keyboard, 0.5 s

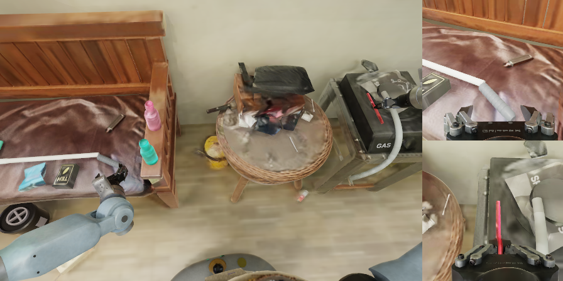R 657 759 577, -3 88 47, 100 0 7, 8. L -392 855 351, -42 58 70, 86 0 51, 79. Camera 939, 0 87 49, 100 0 0

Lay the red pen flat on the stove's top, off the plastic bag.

R> x8 L> d1 x1
